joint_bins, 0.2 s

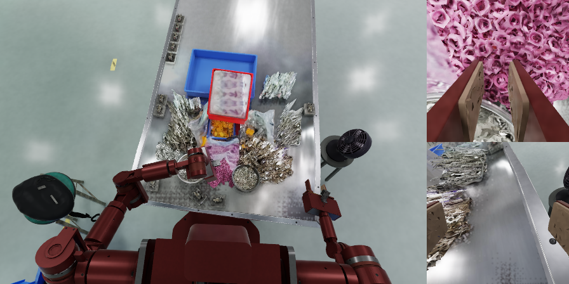R joints 60 -77 -73 -116 38 24 0, 330 -424 81, 91 -2 -41, -16 -93 -32, 74. L joints 32 97 -14 -77 -54 86 -7, 394 34 39, 6 -20 -98, -94 -34 1, 15. Camera 79 4 1167, 37 3 -93, 5 -100 -1

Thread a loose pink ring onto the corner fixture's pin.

128 128 128 128 128 128 128 255 129 128 129 128 129 127 128 51
